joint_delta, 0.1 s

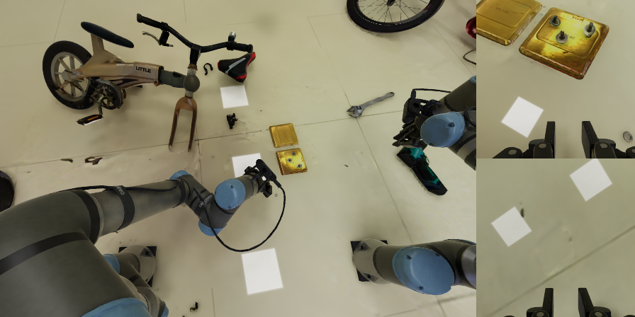R joints -85 -83 -118 -70 89 -60, 421 -548 180, -1 0 -100, 91 -42 -1, 26. L joints -132 -110 -132 7 84 9, 314 -51 65, 36 -48 -80, -80 -60 1, 27. Camera 108 74 817, 37 -2 -93, -2 -100 1

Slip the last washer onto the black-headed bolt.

R500500500500500500501 L509503485519484523499
